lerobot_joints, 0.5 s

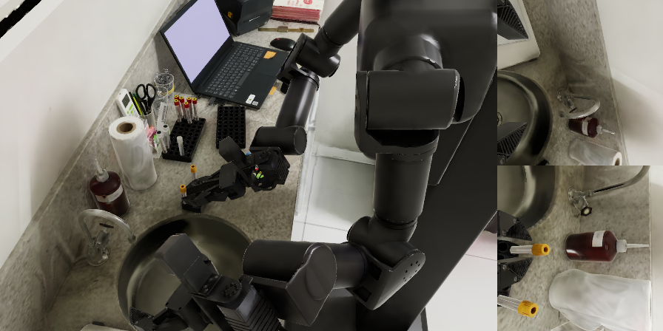R joints -34 -14 90 -85 -54 -6 -64, 430 95 54, 87 17 -46, 19 -98 0, 22. L joints 3 8 47 -130 -31 47 -91, 376 442 241, 76 -31 -58, -38 -92 -1, 103. Camera 145 741 932, 12 -66 -74, -98 -18 0
{"right_j1.pos": -33.6, "right_j2.pos": -13.8, "right_j3.pos": 89.8, "right_j4.pos": -85.4, "right_j5.pos": -54.1, "right_j6.pos": -5.8, "right_j7.pos": -64.5, "right_grip.pos": 22, "left_j1.pos": 3.3, "left_j2.pos": 8.0, "left_j3.pos": 46.9, "left_j4.pos": -130.2, "left_j5.pos": -31.2, "left_j6.pos": 47.2, "left_j7.pos": -91.5, "left_grip.pos": 100}

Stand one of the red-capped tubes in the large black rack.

{"right_j1.pos": -32.5, "right_j2.pos": -18.7, "right_j3.pos": 92.6, "right_j4.pos": -92.9, "right_j5.pos": -51.0, "right_j6.pos": -6.7, "right_j7.pos": -65.7, "right_grip.pos": 23, "left_j1.pos": 3.3, "left_j2.pos": 8.0, "left_j3.pos": 46.9, "left_j4.pos": -130.2, "left_j5.pos": -31.2, "left_j6.pos": 47.2, "left_j7.pos": -91.5, "left_grip.pos": 100}
